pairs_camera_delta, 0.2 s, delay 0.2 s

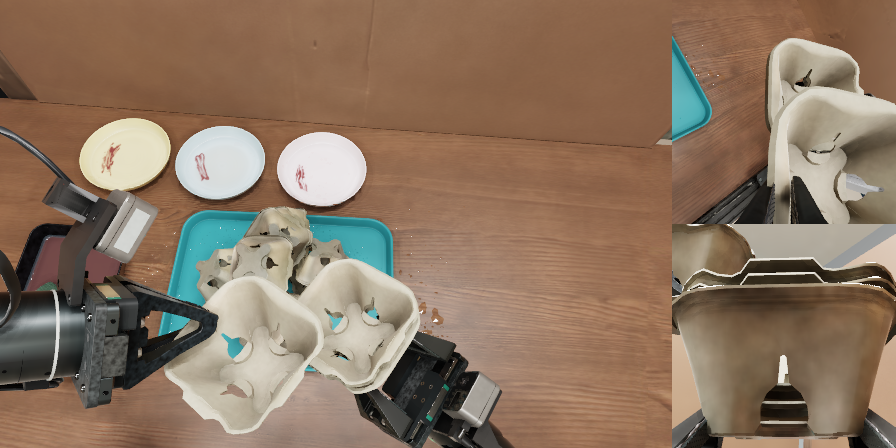R 34 121 471, -67 -67 -33, 57 -74 35, 59. L -107 78 381, 79 6 62, 60 14 -78, 8. Camera 847, 2 -47 -88

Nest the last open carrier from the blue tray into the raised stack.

R: position x=+0 y=-1 z=+3 rotation rx=-0.5 ry=+0.3 rz=+0.1 grip=-6 | L: position x=+3 y=-2 z=+2 rotation rx=-1.5 ry=-0.6 rz=-0.9 grip=-8
